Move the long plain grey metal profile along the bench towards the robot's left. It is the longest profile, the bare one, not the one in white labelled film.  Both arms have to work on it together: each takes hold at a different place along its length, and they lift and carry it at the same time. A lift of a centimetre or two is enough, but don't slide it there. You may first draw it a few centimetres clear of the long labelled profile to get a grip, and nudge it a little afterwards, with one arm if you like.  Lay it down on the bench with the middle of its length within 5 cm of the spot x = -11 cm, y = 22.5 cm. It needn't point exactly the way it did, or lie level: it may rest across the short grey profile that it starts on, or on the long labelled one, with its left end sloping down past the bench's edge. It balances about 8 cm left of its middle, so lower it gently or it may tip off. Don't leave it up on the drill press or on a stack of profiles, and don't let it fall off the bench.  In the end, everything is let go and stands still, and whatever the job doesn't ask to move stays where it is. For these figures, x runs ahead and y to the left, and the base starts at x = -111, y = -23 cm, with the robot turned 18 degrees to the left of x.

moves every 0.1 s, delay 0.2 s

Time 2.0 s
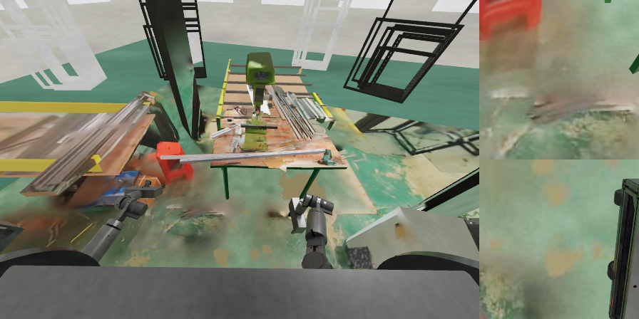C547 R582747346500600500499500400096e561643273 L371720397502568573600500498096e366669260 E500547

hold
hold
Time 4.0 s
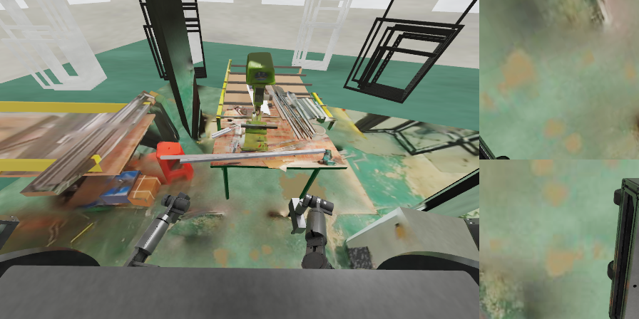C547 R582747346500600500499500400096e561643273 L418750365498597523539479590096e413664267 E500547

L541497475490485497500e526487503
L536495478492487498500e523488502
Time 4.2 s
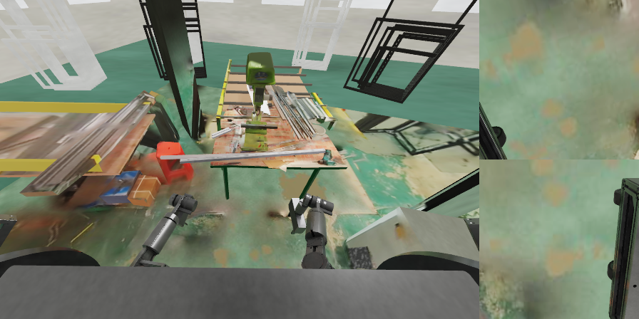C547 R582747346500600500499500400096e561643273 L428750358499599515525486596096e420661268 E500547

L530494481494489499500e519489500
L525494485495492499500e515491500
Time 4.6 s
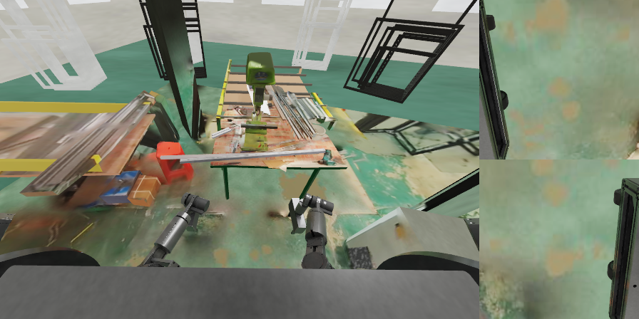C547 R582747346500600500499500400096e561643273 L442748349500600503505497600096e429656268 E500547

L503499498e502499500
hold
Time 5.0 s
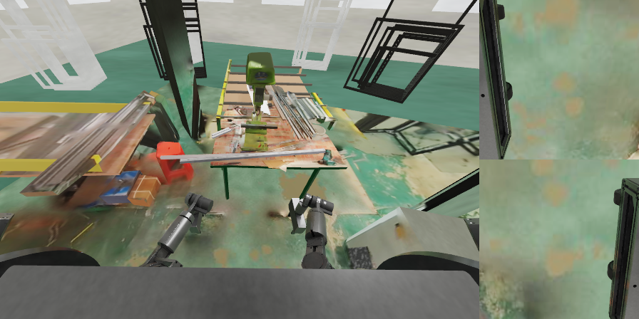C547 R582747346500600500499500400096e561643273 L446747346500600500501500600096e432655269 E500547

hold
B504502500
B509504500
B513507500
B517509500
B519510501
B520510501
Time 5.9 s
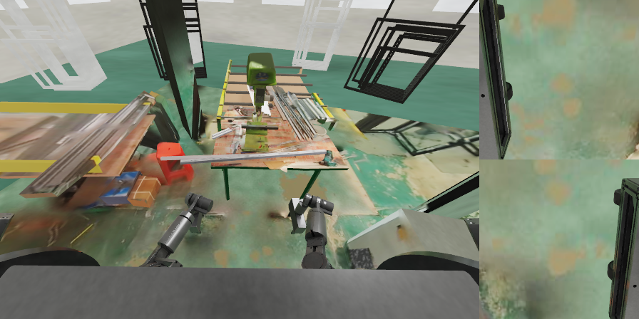C547 R582747346500600500499500400096e561643273 L446747346500600500501500600096e432655269 E500547

B520510501
B519510501
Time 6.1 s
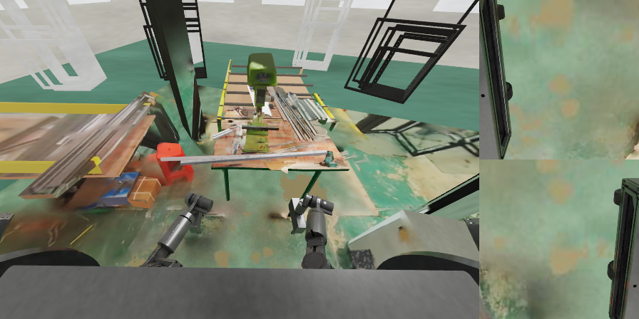C547 R582747346500600500499500400096e561643273 L446747346500600500501500600096e432655269 E500547

B519510501
B519510501
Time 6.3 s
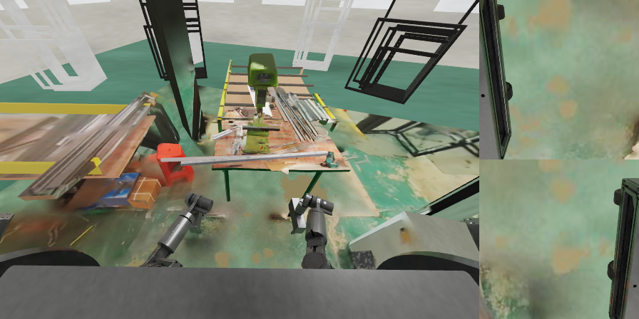C547 R582747346500600500499500400096e561643273 L446747346500600500501500600096e432655269 E500547

B520510501
B520511501
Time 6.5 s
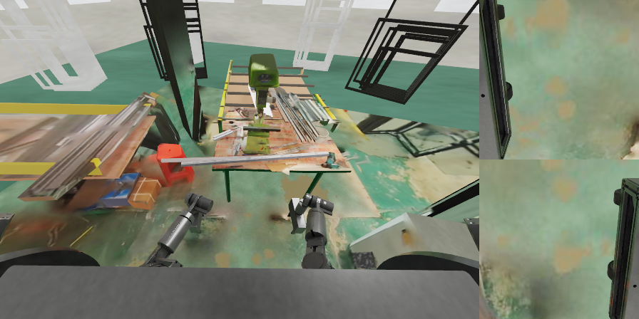C547 R582747346500600500499500400096e561643273 L446747346500600500501500600096e432655269 E500547

B520511501
B520511501
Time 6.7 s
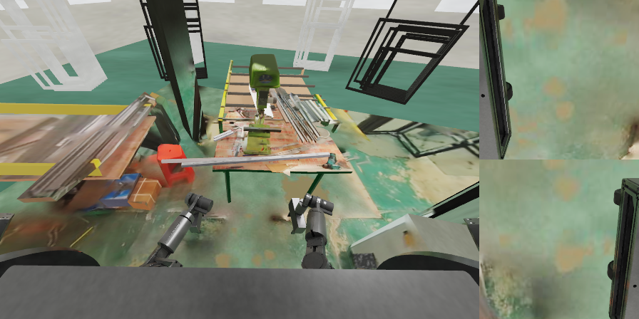C547 R582747346500600500499500400096e561643273 L446747346500600500501500600096e432655269 E500547

B520510501
B520510501
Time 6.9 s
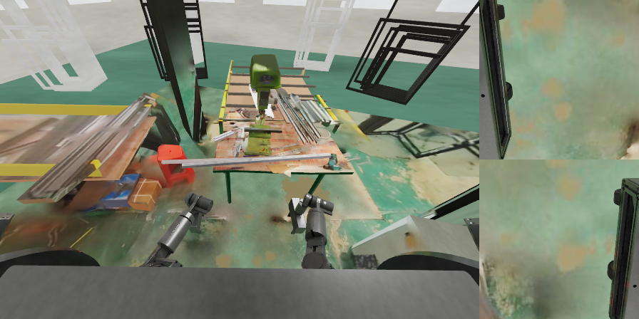C547 R582747346500600500499500400096e561643273 L446747346500600500501500600096e432655269 E500547

B520510501
B520510501
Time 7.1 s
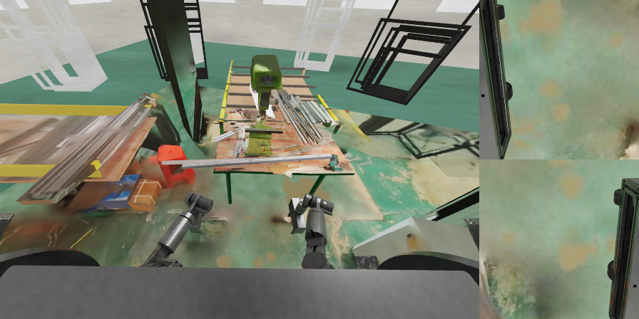C547 R582747346500600500499500400096e561643273 L446747346500600500501500600096e432655269 E500547

B520510502
B520511502
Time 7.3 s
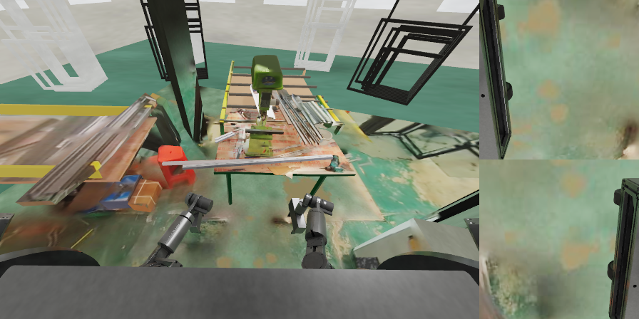C547 R582747346500600500499500400096e561643273 L446747346500600500501500600096e432655269 E500547

B520511502
B520511501
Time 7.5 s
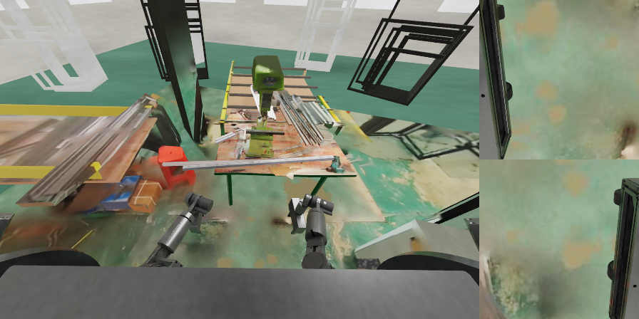C547 R582747346500600500499500400096e561643273 L446747346500600500501500600096e432655269 E500547

B520510501
B519510501
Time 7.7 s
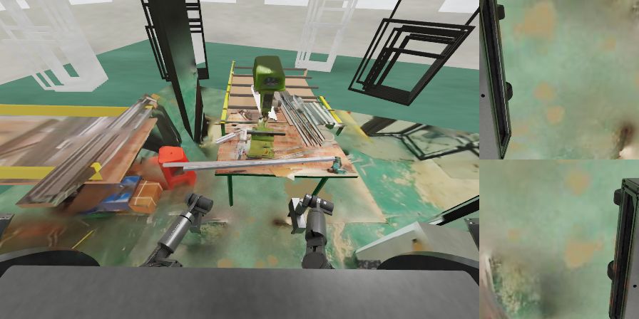C547 R582747346500600500499500400096e561643273 L446747346500600500501500600096e432655269 E500547

B519510501
B519510501
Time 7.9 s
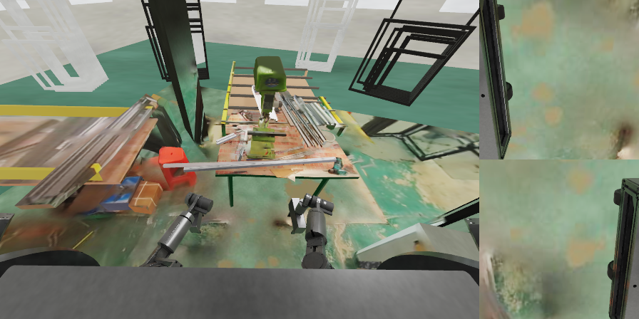C547 R582747346500600500499500400096e561643273 L446747346500600500501500600096e432655269 E500547

B520510501
B520510501
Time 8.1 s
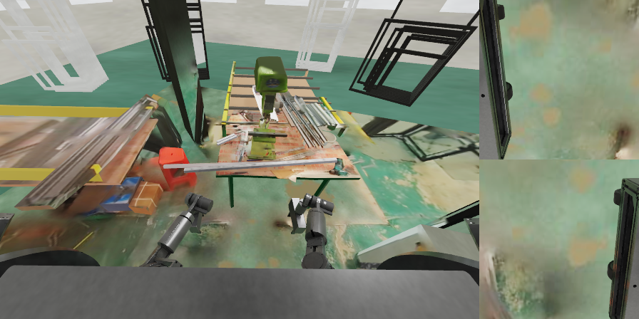C547 R582747346500600500499500400096e561643273 L446747346500600500501500600096e432655269 E500547

B520511501
B520511501
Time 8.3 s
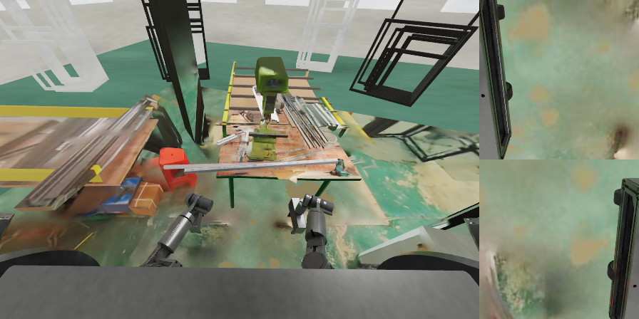C547 R582747346500600500499500400096e561643273 L446747346500600500501500600096e432655269 E500547

B520511502
B520510502
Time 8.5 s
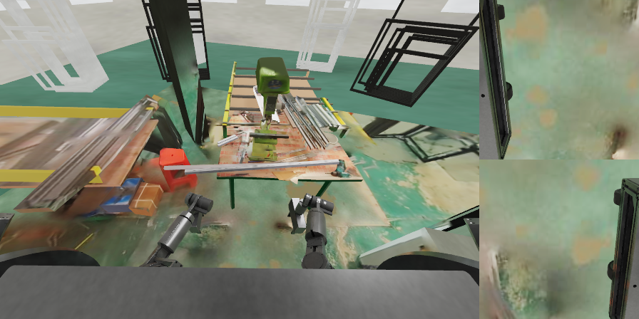C547 R582747346500600500499500400096e561643273 L446747346500600500501500600096e432655269 E500547

B520510501
B520510501
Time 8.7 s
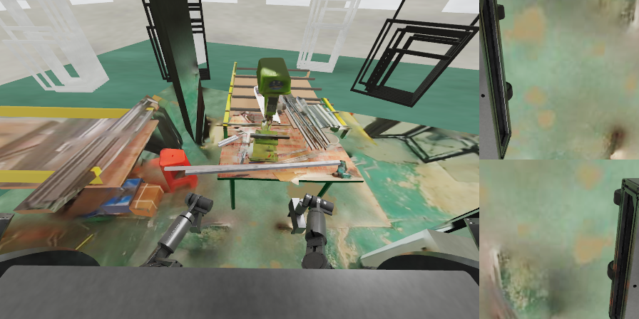C547 R582747346500600500499500400096e561643273 L446747346500600500501500600096e432655269 E500547

B520510501
B520510501
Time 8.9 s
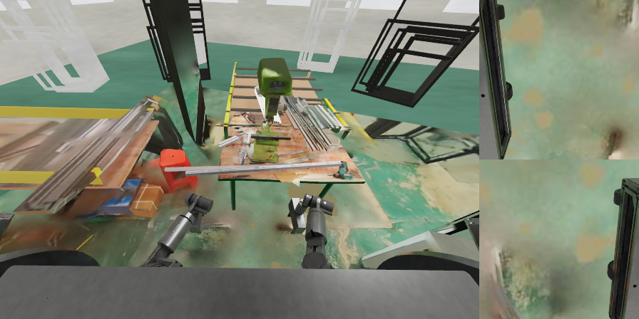C547 R582747346500600500499500400096e561643273 L446747346500600500501500600096e432655269 E500547

B520510501
B519510501
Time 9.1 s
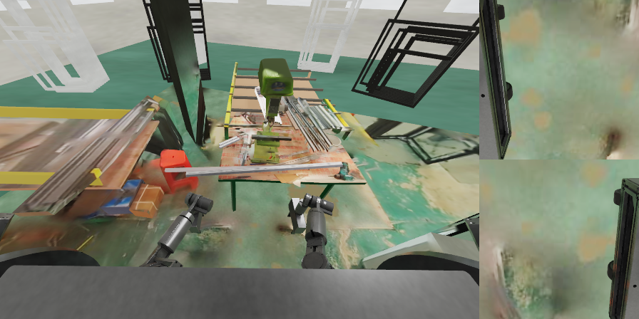C547 R582747346500600500499500400096e561643273 L446747346500600500501500600096e432655269 E500547

B519511501
B519511501
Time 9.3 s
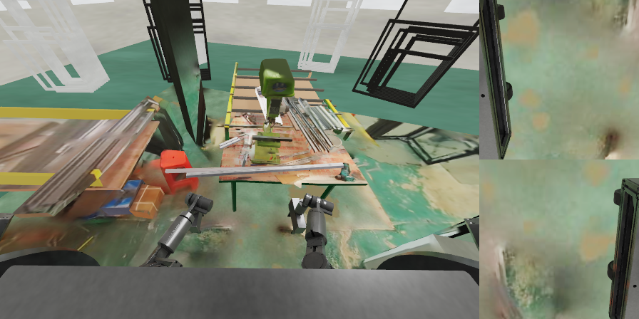C547 R582747346500600500499500400096e561643273 L446747346500600500501500600096e432655269 E500547

B520511502
B520510502
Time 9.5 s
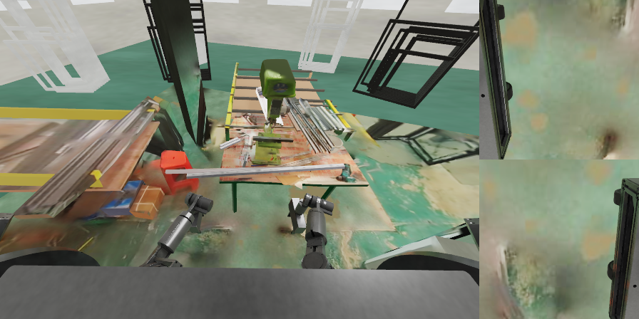C547 R582747346500600500499500400096e561643273 L446747346500600500501500600096e432655269 E500547

B520510502
B520510501
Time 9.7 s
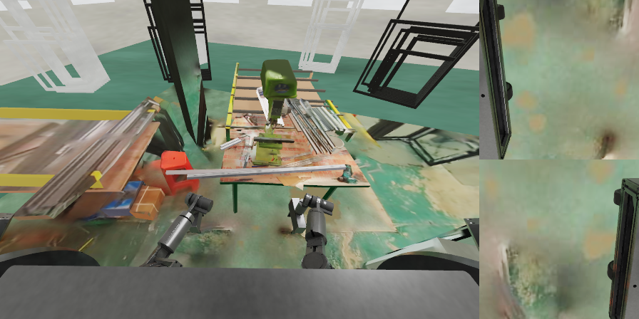C547 R582747346500600500499500400096e561643273 L446747346500600500501500600096e432655269 E500547

B520510501
B520510501
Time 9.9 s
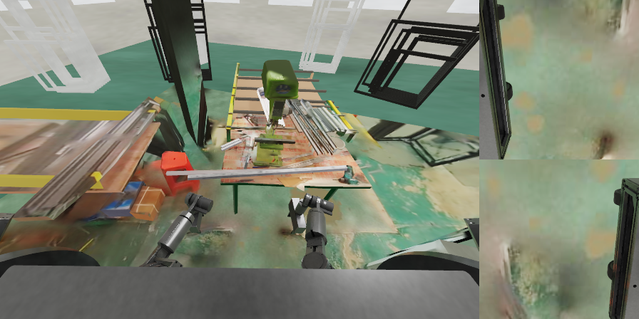C547 R582747346500600500499500400096e561643273 L446747346500600500501500600096e432655269 E500547

B520510501
B520511501
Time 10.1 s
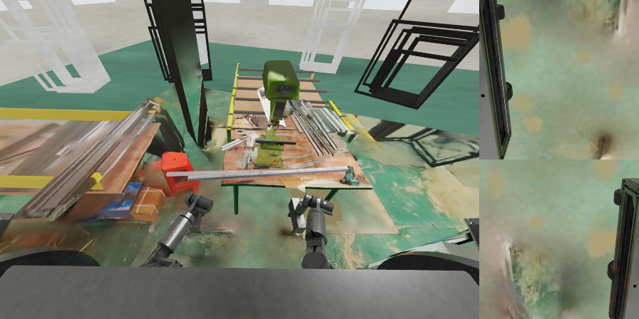C547 R582747346500600500499500400096e561643273 L446747346500600500501500600096e432655269 E500547

B520511501
B520511501
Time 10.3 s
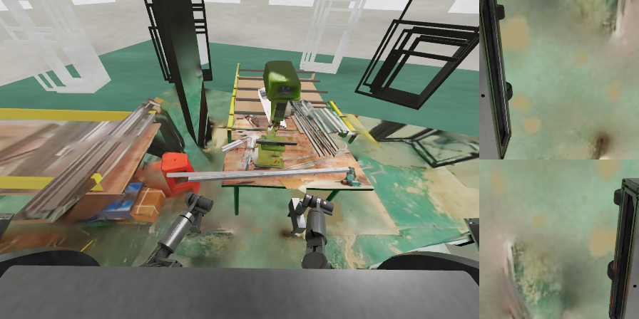C547 R582747346500600500499500400096e561643273 L446747346500600500501500600096e432655269 E500547

B520510501
B519510501
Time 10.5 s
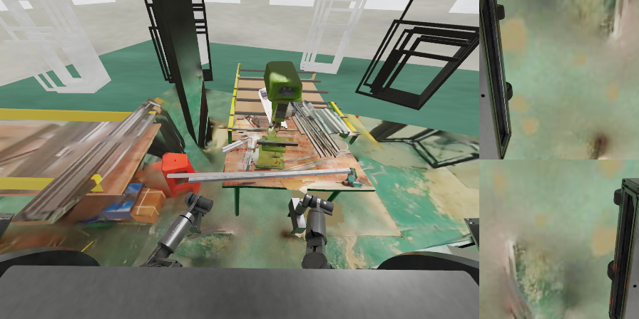C547 R582747346500600500499500400096e561643273 L446747346500600500501500600096e432655269 E500547

B519510502
B519510501
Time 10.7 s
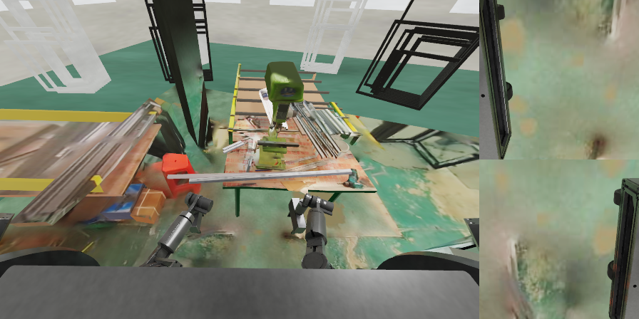C547 R582747346500600500499500400096e561643273 L446747346500600500501500600096e432655269 E500547

B520510501
B520510501
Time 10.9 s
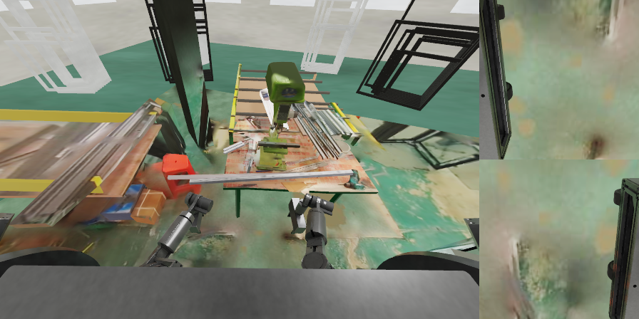C547 R582747346500600500499500400096e561643273 L446747346500600500501500600096e432655269 E500547

B520510502
B520511502
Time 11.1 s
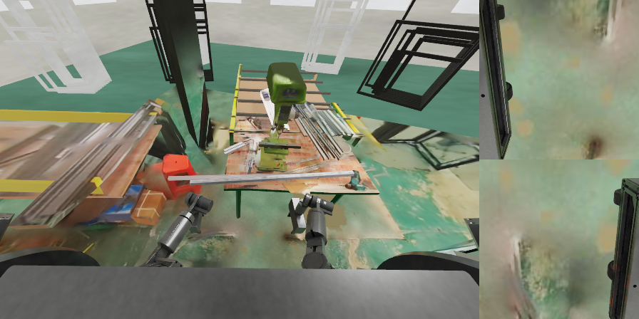C547 R582747346500600500499500400096e561643273 L446747346500600500501500600096e432655269 E500547

B520511501
B520511501
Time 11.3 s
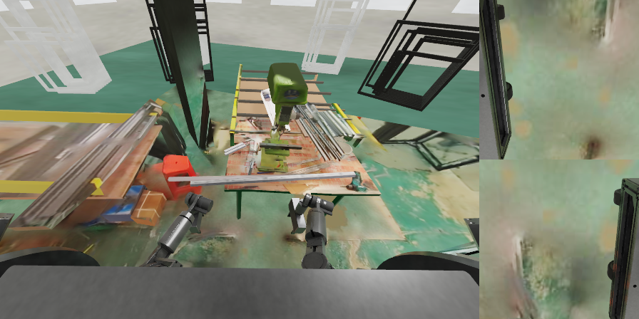C547 R582747346500600500499500400096e561643273 L446747346500600500501500600096e432655269 E500547

B520510501
B520510501
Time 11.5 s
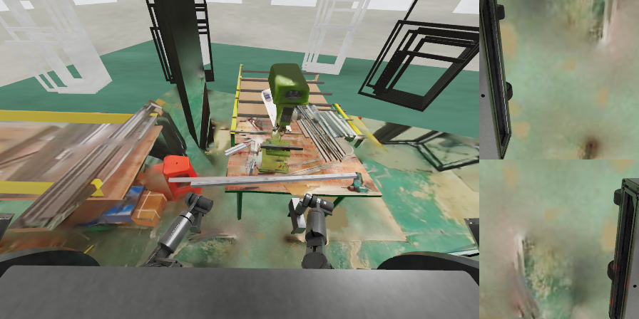C547 R582747346500600500499500400096e561643273 L446747346500600500501500600096e432655269 E500547

B520510501
B520510501
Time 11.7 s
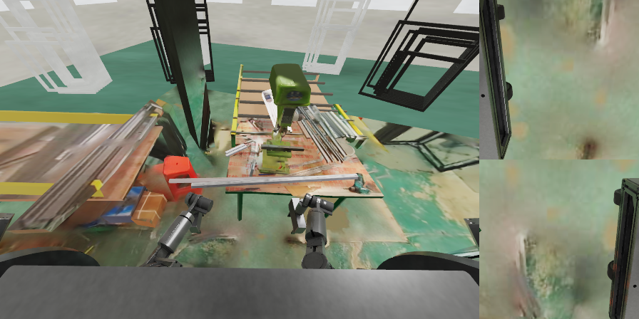C547 R582747346500600500499500400096e561643273 L446747346500600500501500600096e432655269 E500547

B520510501
B520510501
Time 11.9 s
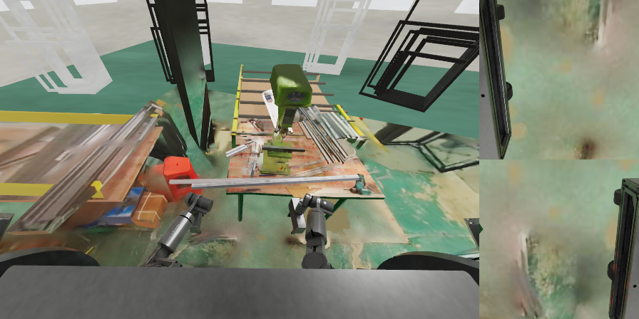C547 R582747346500600500499500400096e561643273 L446747346500600500501500600096e432655269 E500547

B519510502
B519510501
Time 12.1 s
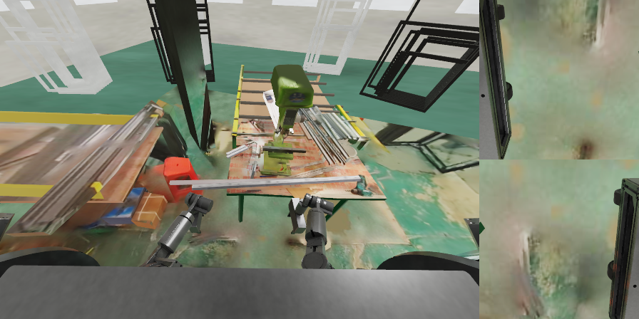C547 R582747346500600500499500400096e561643273 L446747346500600500501500600096e432655269 E500547

B519511501
B520511501
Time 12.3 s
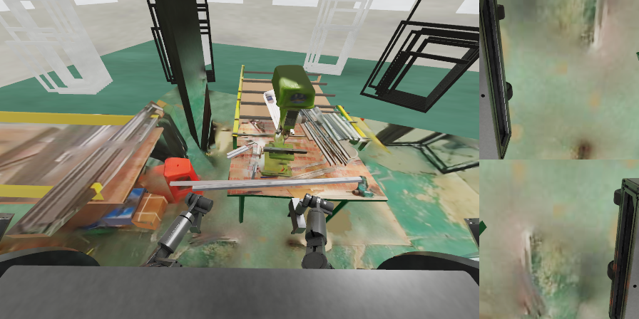C547 R582747346500600500499500400096e561643273 L446747346500600500501500600096e432655269 E500547

B520511502
B520510502
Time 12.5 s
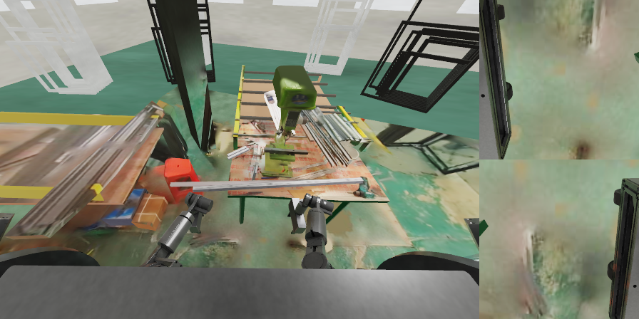C547 R582747346500600500499500400096e561643273 L446747346500600500501500600096e432655269 E500547

B520510501
B520510501
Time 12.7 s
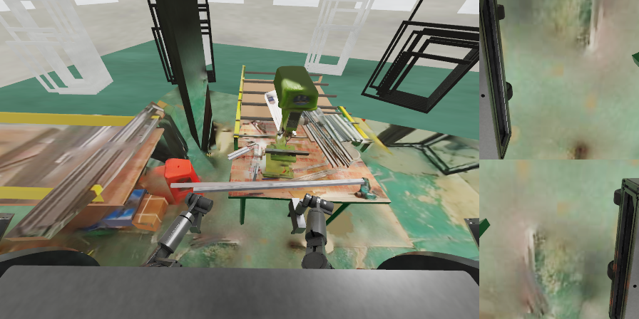C547 R582747346500600500499500400096e561643273 L446747346500600500501500600096e432655269 E500547

B520510501
B520510501
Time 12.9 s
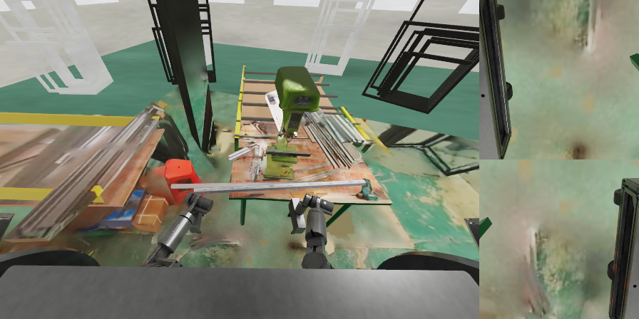C547 R582747346500600500499500400096e561643273 L446747346500600500501500600096e432655269 E500547

B520510502
B520510502
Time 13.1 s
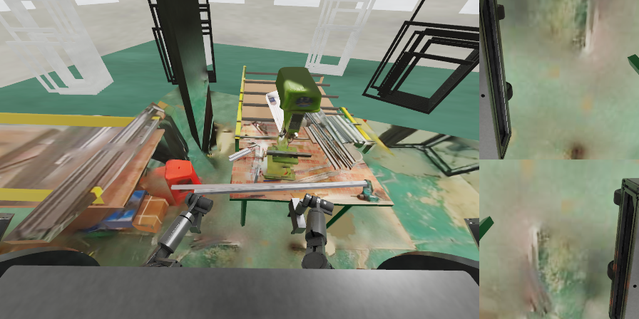C547 R582747346500600500499500400096e561643273 L446747346500600500501500600096e432655269 E500547

B520511501
B520511501
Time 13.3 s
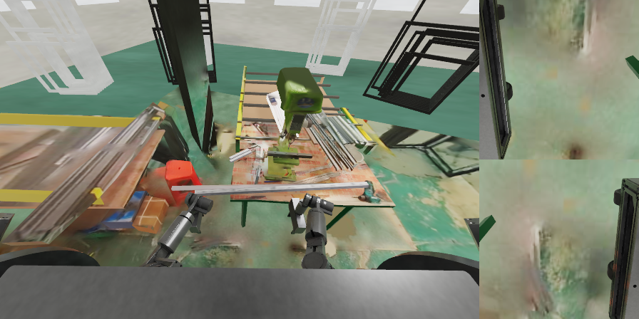C547 R582747346500600500499500400096e561643273 L446747346500600500501500600096e432655269 E500547

B520511501
B520510501
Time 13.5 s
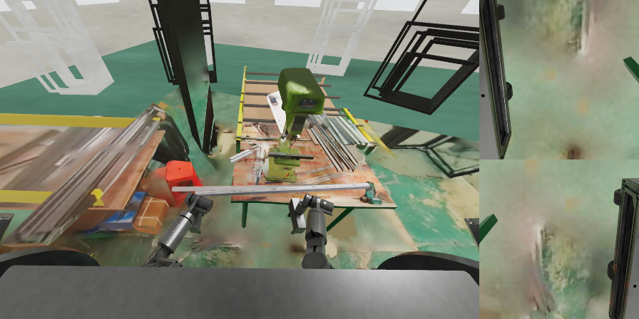C547 R582747346500600500499500400096e561643273 L446747346500600500501500600096e432655269 E500547

B520510501
B519510501
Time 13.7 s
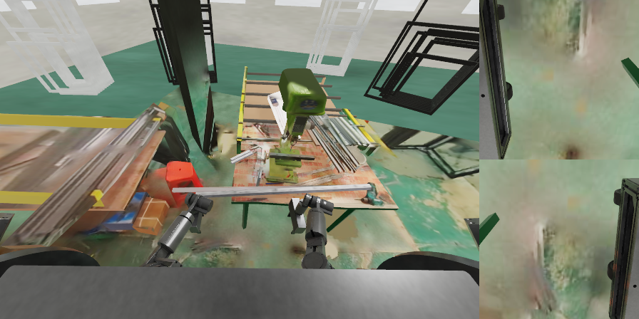C547 R582747346500600500499500400096e561643273 L446747346500600500501500600096e432655269 E500547

B519510502
B519510502
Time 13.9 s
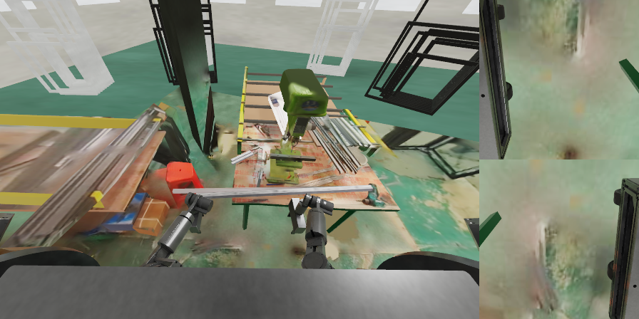C547 R582747346500600500499500400096e561643273 L446747346500600500501500600096e432655269 E500547

B520510501
B520510501
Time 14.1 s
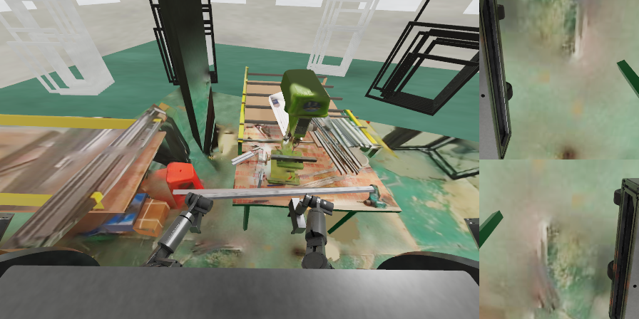C547 R582747346500600500499500400096e561643273 L446747346500600500501500600096e432655269 E500547

B520510501
B520511501
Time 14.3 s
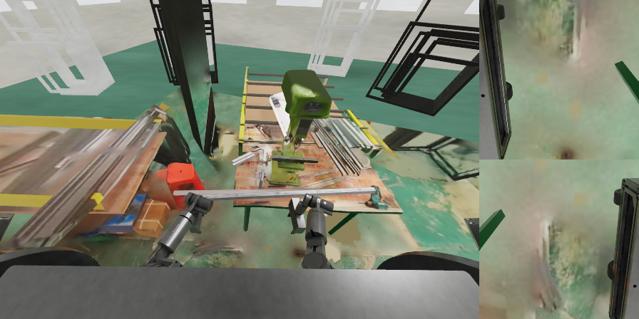C547 R582747346500600500499500400096e561643273 L446747346500600500501500600096e432655269 E500547

B520511501
B520511501
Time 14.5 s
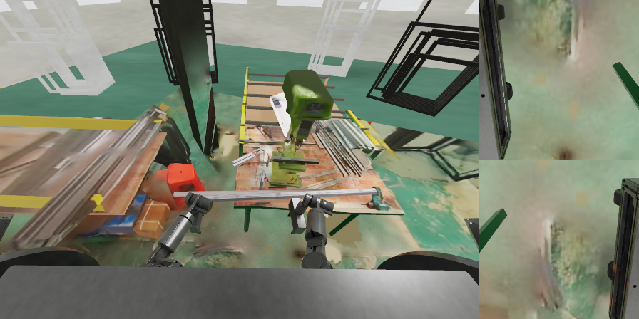C547 R582747346500600500499500400096e561643273 L446747346500600500501500600096e432655269 E500547

B520510501
B520510502
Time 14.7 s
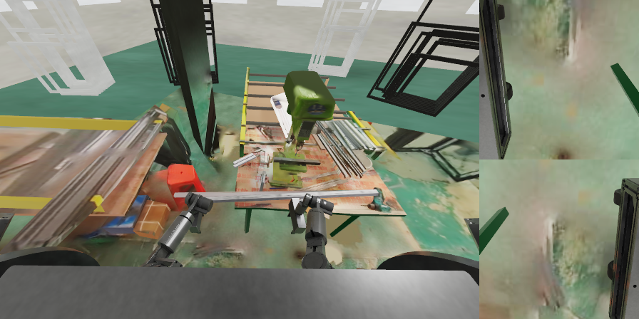C547 R582747346500600500499500400096e561643273 L446747346500600500501500600096e432655269 E500547

B520510502
B520510501
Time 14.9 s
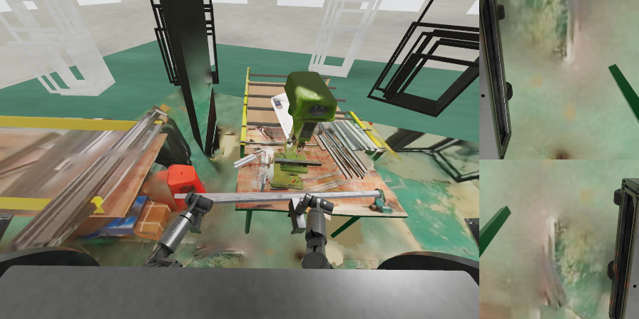C547 R582747346500600500499500400096e561643273 L446747346500600500501500600096e432655269 E500547

B520510501
B520510501
